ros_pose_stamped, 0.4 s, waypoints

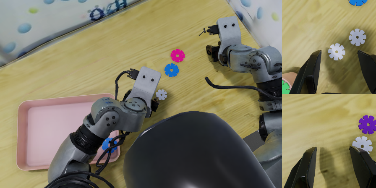R 310 -282 28, 57 -14 -81, -25 -97 0, 41. L 253 -36 45, 37 -38 -85, -72 -69 0, 51. Camera 87 48 713, 25 -11 -96, -39 -92 0
right_pose: {position: {x: 0.3097, y: -0.2817, z: 0.0284}, orientation: {x: 0.944, y: -0.120, z: 0.305, w: 0.038}}
right_gripper: {position: 0.0415}
left_pose: {position: {x: 0.2531, y: -0.0361, z: 0.0447}, orientation: {x: 0.884, y: -0.376, z: 0.256, w: 0.107}}
left_gripper: {position: 0.0509}

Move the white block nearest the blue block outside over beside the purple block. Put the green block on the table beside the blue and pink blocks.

right_pose: {position: {x: 0.2564, y: -0.1361, z: 0.0303}, orientation: {x: 0.937, y: 0.108, z: 0.328, w: -0.045}}
left_pose: {position: {x: 0.2744, y: 0.0780, z: 0.0597}, orientation: {x: 0.911, y: -0.246, z: 0.319, w: 0.088}}
left_gripper: {position: 0.0511}
